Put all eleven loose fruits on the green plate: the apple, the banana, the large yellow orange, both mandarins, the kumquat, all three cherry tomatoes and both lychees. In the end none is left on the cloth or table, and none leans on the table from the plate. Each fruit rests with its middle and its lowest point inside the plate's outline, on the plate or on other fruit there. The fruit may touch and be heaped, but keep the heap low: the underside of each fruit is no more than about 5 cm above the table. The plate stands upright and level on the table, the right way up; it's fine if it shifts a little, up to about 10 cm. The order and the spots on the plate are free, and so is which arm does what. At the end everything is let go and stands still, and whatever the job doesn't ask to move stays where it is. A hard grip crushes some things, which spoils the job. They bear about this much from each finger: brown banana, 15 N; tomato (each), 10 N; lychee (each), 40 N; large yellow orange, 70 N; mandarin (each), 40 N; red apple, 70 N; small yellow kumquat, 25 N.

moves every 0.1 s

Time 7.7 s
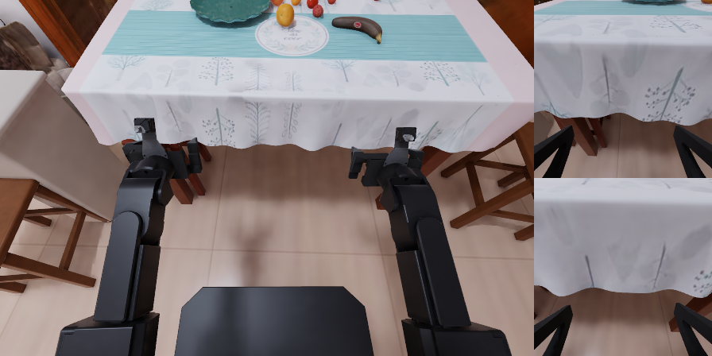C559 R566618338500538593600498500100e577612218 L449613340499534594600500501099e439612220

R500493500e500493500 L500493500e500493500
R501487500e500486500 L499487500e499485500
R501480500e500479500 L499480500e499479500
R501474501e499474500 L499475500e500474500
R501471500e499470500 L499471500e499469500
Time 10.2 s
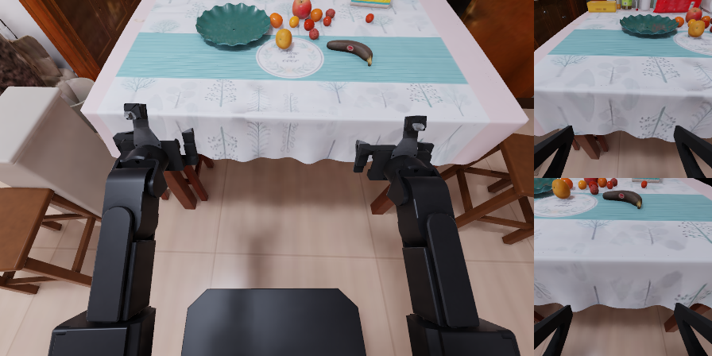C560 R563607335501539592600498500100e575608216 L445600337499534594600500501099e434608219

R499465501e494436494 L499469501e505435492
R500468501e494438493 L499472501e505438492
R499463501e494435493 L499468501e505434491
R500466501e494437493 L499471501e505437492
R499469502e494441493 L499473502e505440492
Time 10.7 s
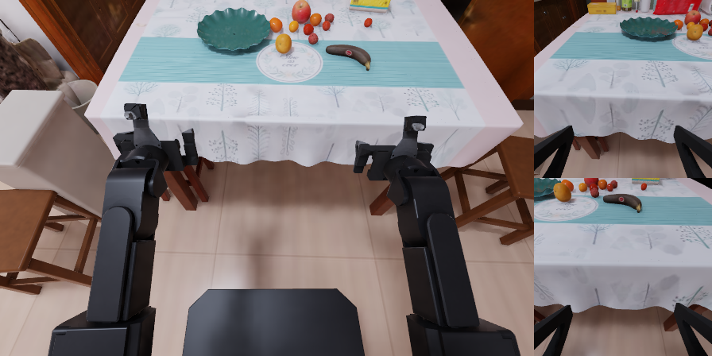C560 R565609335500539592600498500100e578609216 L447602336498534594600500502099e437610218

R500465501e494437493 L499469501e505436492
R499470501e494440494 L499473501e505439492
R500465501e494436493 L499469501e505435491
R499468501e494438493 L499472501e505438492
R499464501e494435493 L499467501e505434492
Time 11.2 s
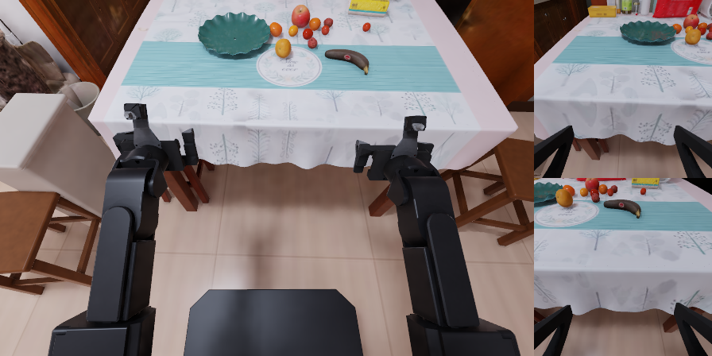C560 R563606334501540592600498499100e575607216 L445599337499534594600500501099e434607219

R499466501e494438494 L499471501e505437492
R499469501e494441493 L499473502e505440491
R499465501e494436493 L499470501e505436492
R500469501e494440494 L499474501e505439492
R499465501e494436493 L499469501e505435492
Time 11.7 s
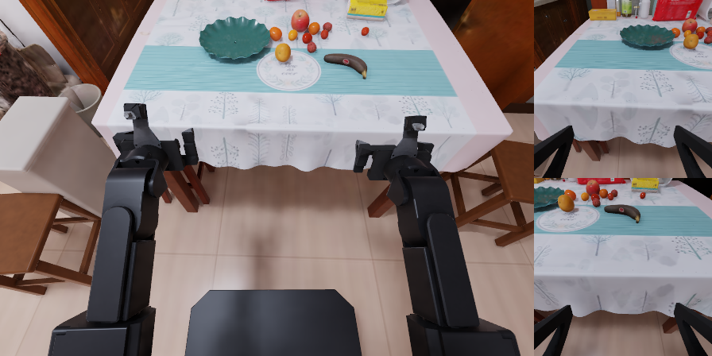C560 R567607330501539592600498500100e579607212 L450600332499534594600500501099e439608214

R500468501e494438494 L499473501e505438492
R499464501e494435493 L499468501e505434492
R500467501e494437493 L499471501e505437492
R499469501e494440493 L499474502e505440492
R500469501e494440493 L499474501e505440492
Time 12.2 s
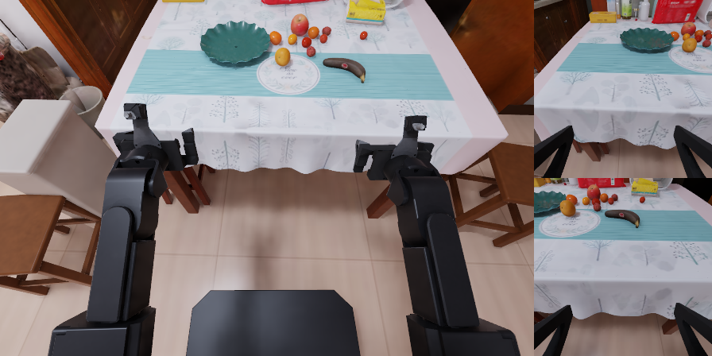C560 R563610337501539592600498500100e575611218 L446603339499534594600500501099e434611221

R500473501e494443494 L499477501e505443492
R500476501e494446494 L499480501e505446492
R500480501e494449494 L499484500e505449492
R500482500e495452494 L498488500e504452492
R501485500e495455494 L498489499e504455492
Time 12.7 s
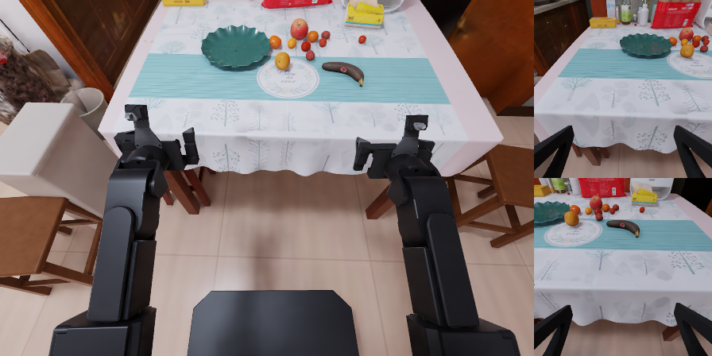C560 R565605337500535594600498501100e577607218 L447600339499532595600500501099e437607220

R501489499e495458495 L498490499e504458492
R501491499e496461495 L499489498e504461492
R500488499e496464496 L500488498e504464493
R500485500e496467497 L500486498e503467494
R500484500e496470498 L499484500e503470496
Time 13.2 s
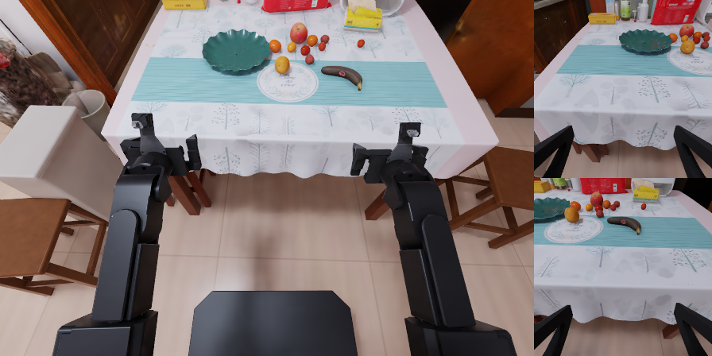C560 R564612341500537593600498501100e576609221 L447607343500534594600500500099e436609223

R501484500e497473498 L499483500e502473497
R502484499e498476498 L498484500e502476498
R501483500e499479499 L498484499e500479498
R500483500e500482500 L499484500e500482499
R500486501e500485500 L499486500e500485499
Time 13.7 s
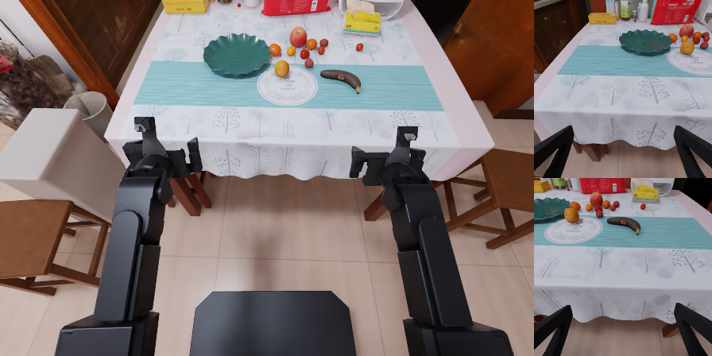C560 R566614340500538593600498501100e577608220 L449609343500535594600500500099e438609222

R500489501e500488500 L499489500e500488499
R500492501e500491500 L499492500e500491499
R500495501 L499495500
R500497501 L499497500
R500498501 L499497501
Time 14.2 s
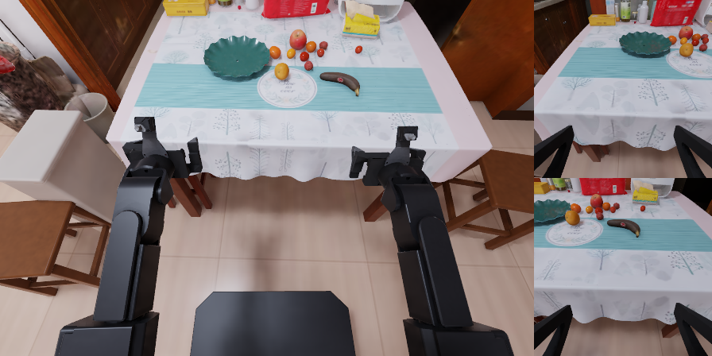C560 R562611337500538593600498501100e574606216 L445606339500534594600500500099e435606219

R500498501 L499498501
L499498500
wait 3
B505500503
B510500505
B515500505
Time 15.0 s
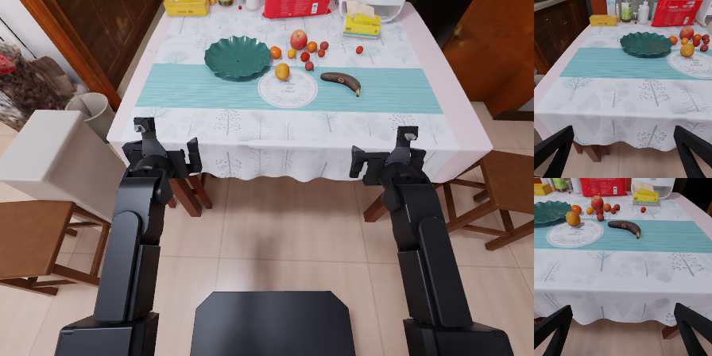C560 R562611337500537593600498501100e574606217 L445606339499534594600500501099e435606219

B518500506
B520500507
B520500507
B520500507
B520500507
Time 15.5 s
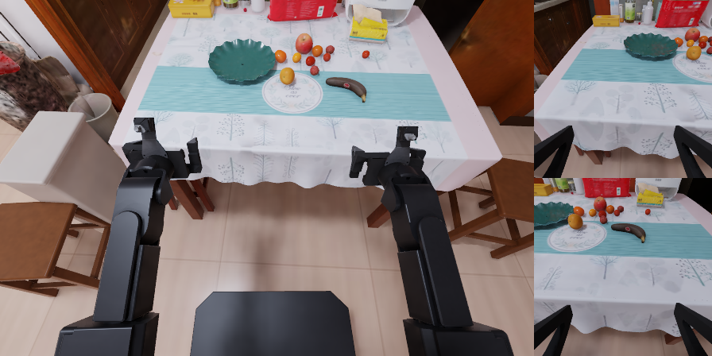C560 R562611341500537593600498500100e573606221 L445606344500534594600500500099e434606223

B520500507
B521500507
B521500507
B521500507
B520500507
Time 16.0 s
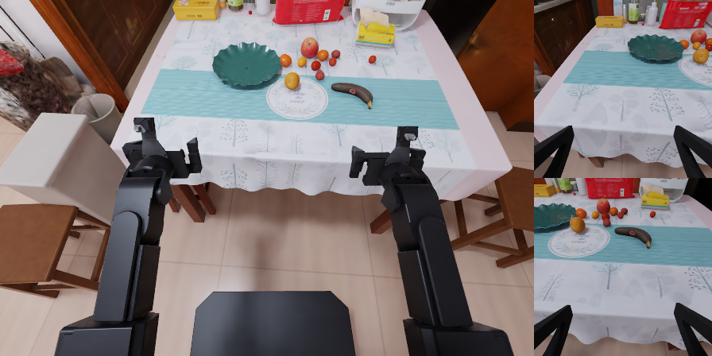C560 R566615336500537593600498501100e578610215 L449610337499534594600500501099e439610217

B520500507
B520500507
B520500507
B520500506
B520500506
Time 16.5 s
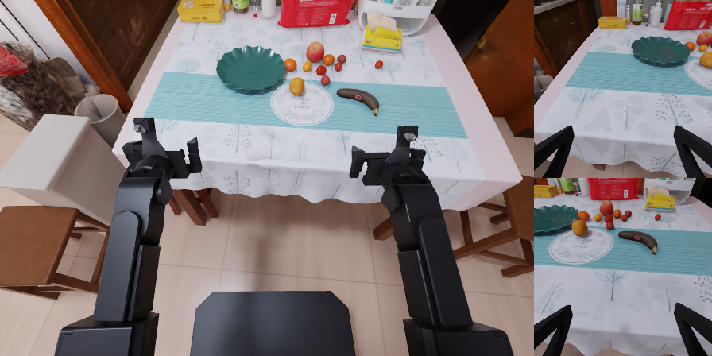C560 R566609337499537593600498502100e579604216 L449604337498534594600500502099e440604216

B520500507
B520501507
B521501507
B521501507
B521501507
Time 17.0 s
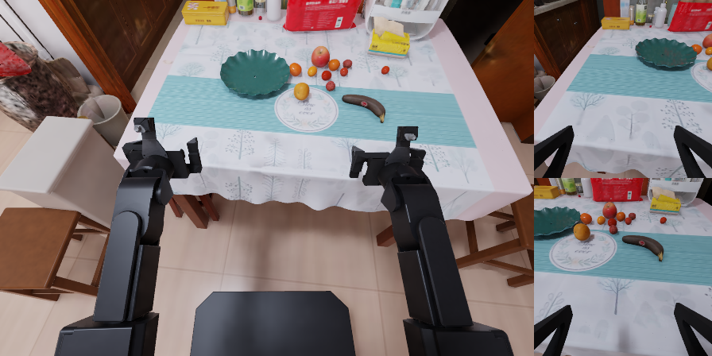C560 R563612337500537593600498501100e574607217 L446608339500534594600500501099e435608219

B521501507
B520501507
B520501507
B520501507
B520501507
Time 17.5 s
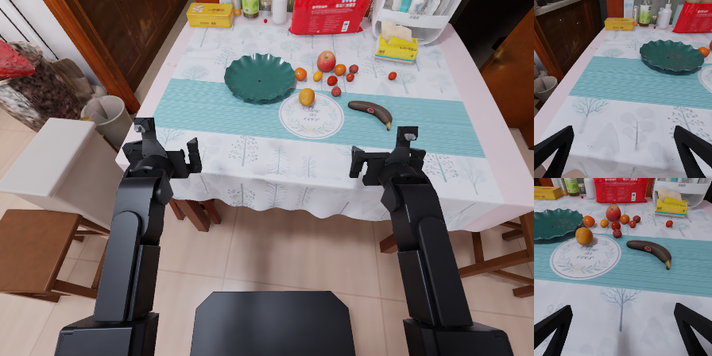C561 R565614334499537593600498502100e578608214 L448609335499534594600500501099e439609215

B520501507
B520501507
B520501507
B521501506
B521501507
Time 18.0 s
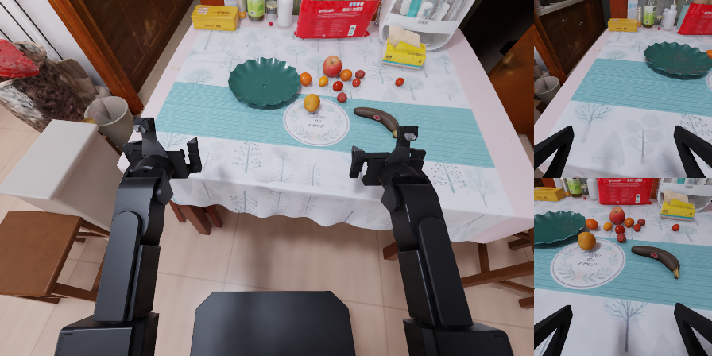C559 R563613338501537593600498500100e574608218 L446608341500534594600500500099e435608221

B521501507
B521501507
B520501507
B520501507
B520501507
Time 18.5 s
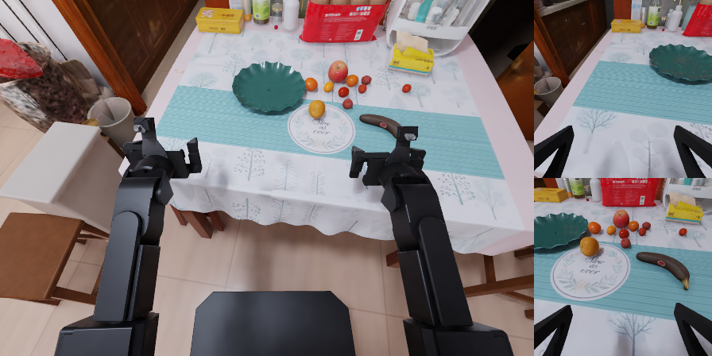C560 R563614335500537593600498501100e575608214 L446609337499534594600500501099e436609216

B520501507
B520501507
B521501507
B521501507
B521501507
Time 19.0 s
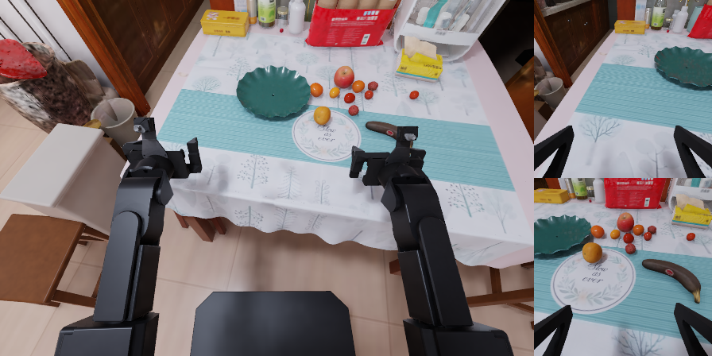C559 R564610333500537593600498501100e576605212 L447605335499534594600500501099e437605214

B521501507
B520501506
B520501507
B520500507
B520500507
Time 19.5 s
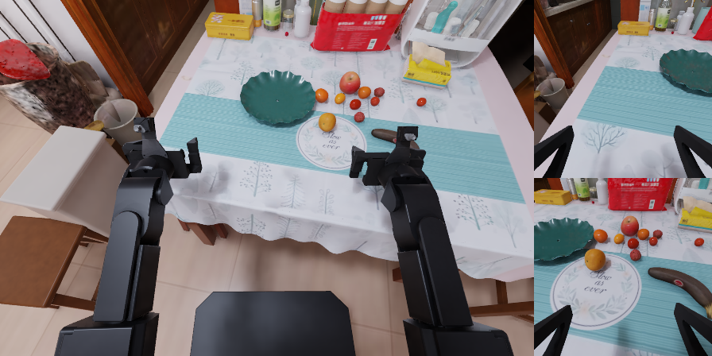C560 R565616338499537593600498501100e577611218 L448611340499534594600500501099e439611219

B521501507
B521501507
B521501507
B521501507
B520501507
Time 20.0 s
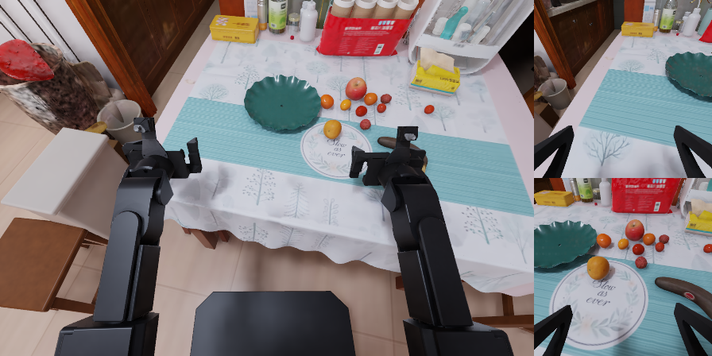C559 R567611336500537593600498501100e579606215 L450606338500534594600500500099e440606217

B520501506
B520501506
B520501507
B521501507
B521501507
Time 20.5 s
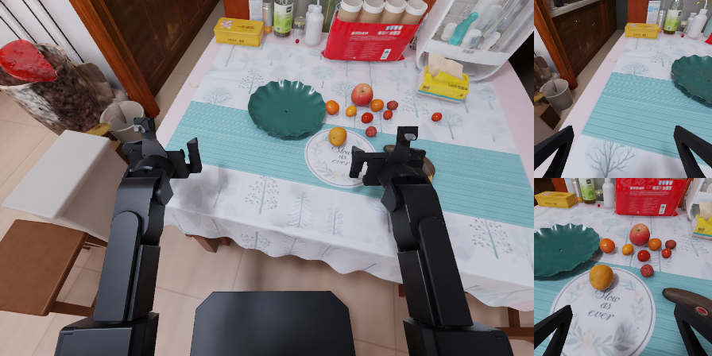C560 R565613337499537593600498502100e577608216 L447608338499534594600500501099e438608217

B521501507
B521501507
B520501507
B520501507
B520501507
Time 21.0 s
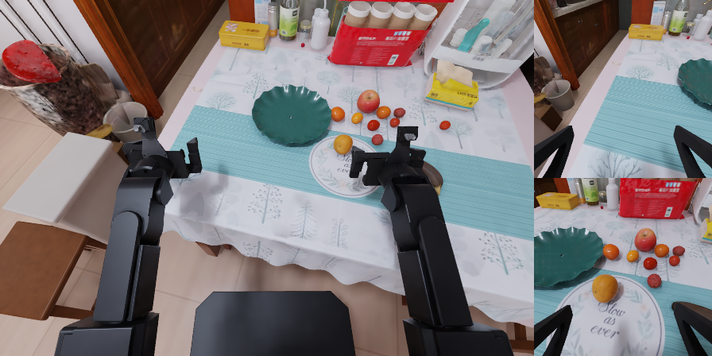C560 R562614337500537593600498501100e574609217 L445609339499534594600500501099e436609218

B520501507
B521500507
B521500507
B521500507
B521501507
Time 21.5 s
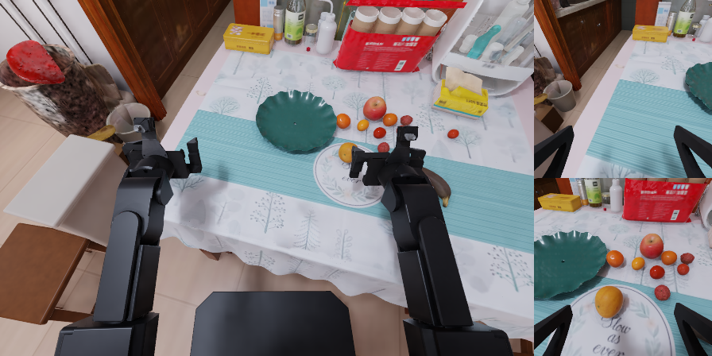C560 R564613337498537593600498503100e578608217 L446608336497534594600500503099e439608215

B521501506
B520501506
B520501507
B520501507
B520501507
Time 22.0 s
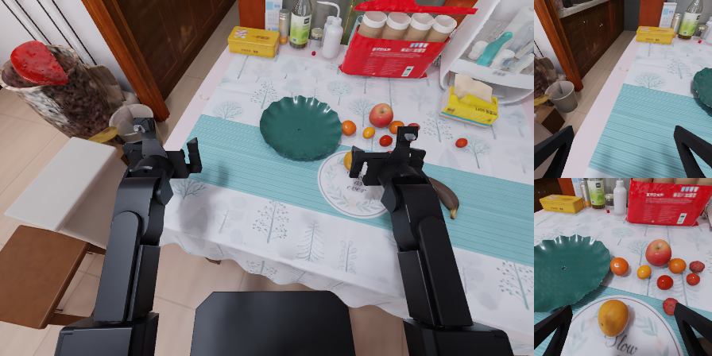C560 R565614335501537593600498499100e574609214 L447609338501534594600500499099e436609218

B521501507
B521501507
B521501507
B521501507
B521501507
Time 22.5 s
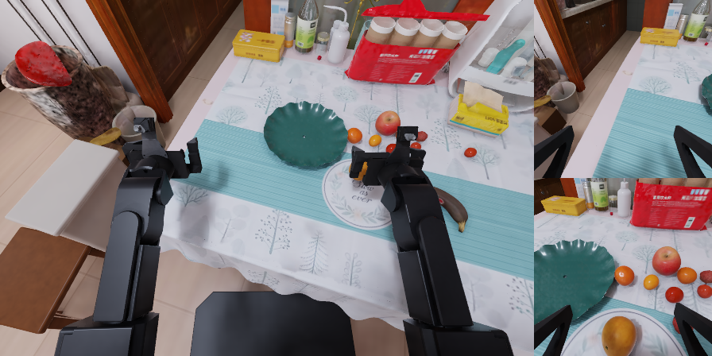C560 R565614339499537593600498502100e577609219 L447609340499534594600500501099e438609219

B521501507
B520501507
B520500507
B520500507
B520500507
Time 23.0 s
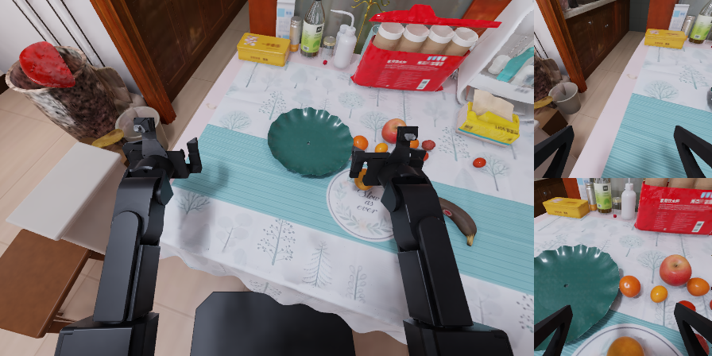C559 R566613338499537593600498501100e578607218 L449608339499534594600500501099e439608219

B521501507
B521501507
B521501507
B521501507
B521501506
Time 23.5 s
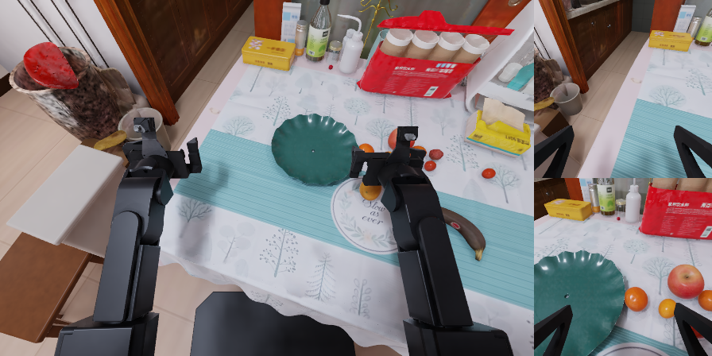C559 R564612338500537593600498501100e575607217 L446607340500534594600500501099e436607219

B521501507
B521501507
B521501507
B520501507
B515501505
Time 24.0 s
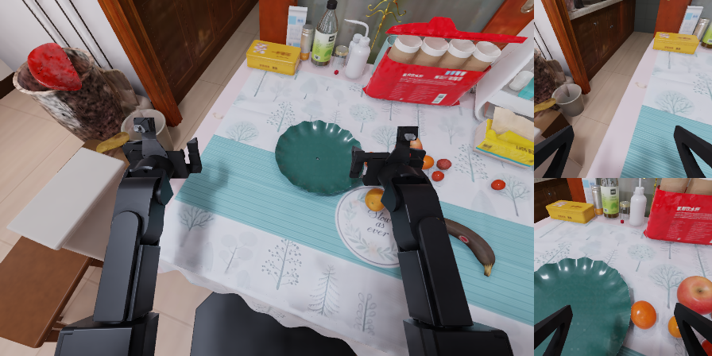C561 R565616333500537593600498501100e577610213 L448611335500534594600500501099e438611215

B510501503
B506501501
hold
hold
hold
hold
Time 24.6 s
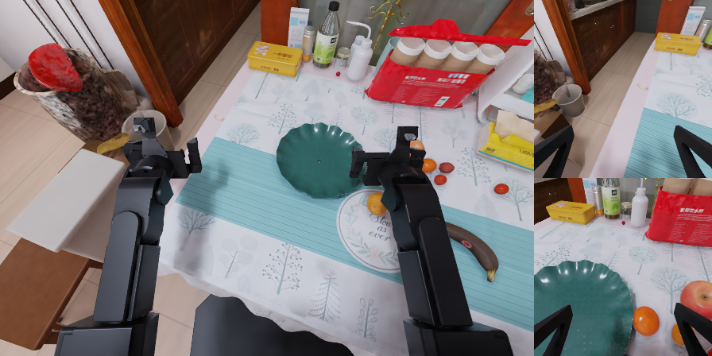C561 R565616333500537593600498501100e577610212 L448611335500534594600500500099e438611214

R504499496498500499466
R508498493497499499466
R519493483495497498480
R531490474493496496500
R542482467493494494500
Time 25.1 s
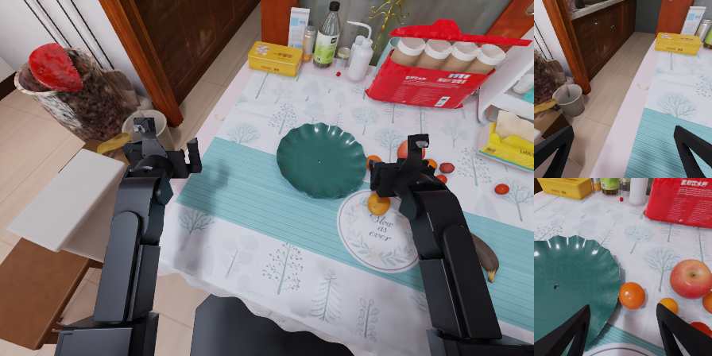C561 R573620325496551586600497506064e586607207 L448611335500534594600500500099e438611214

R542476465492492494500
R546476464491493492500
R543478464491492492500
R539482465489491492500
R539484465488490492500
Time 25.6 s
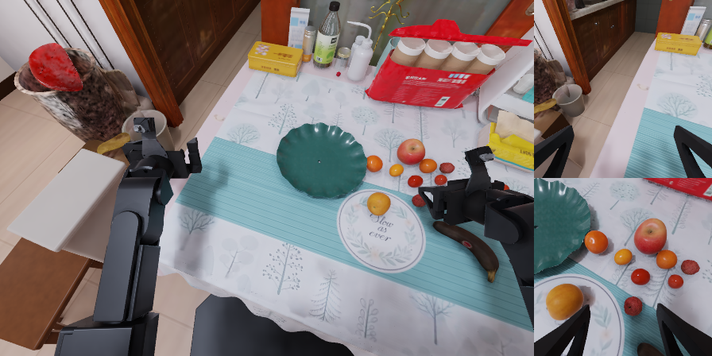C561 R595618306490571570597492522064e610591196 L448611335500534594600500500099e438611214

R537485468488490492500
R536489468486490491500
R532495470484489492500
R533499472482489491500
R531505476479490491500
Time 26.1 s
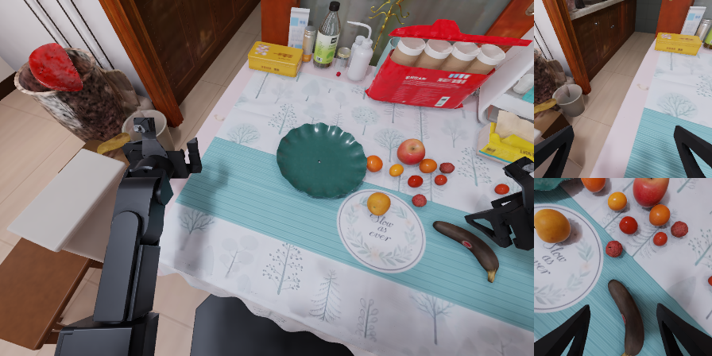C561 R611615290490589544589489544064e630569193 L448611335500534594600500500099e438611214

R529509479478490491500
R521512485478488492500
R515515487476488492500
R509512495480490493500
R506510499484491494500e516474541
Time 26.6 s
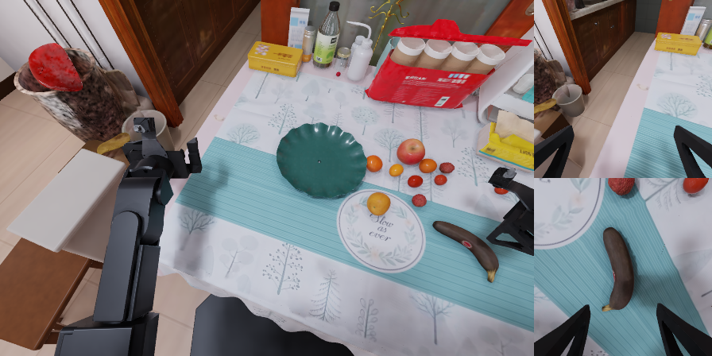C561 R619621284498600507577498563064e641555207 L448611335500534594600500500099e438611214

R502520499490495497500e509485530
R505526498494497496500
R502525498
R495521497
R499509499e501498504
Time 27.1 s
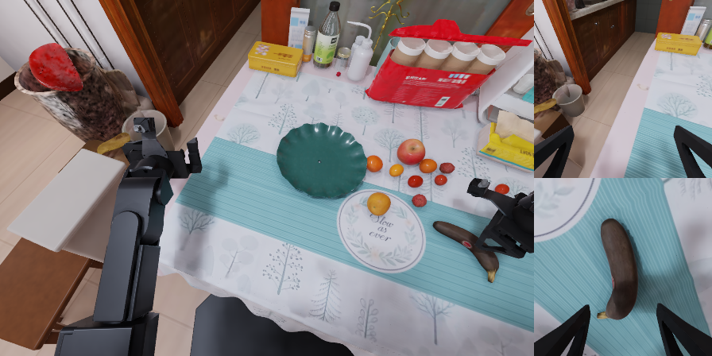C561 R620630283501600499575499566064e642554214 L448611335500534594600500500099e438611214

R500503501e502494504
hold
R502498501
hold
hold
hold
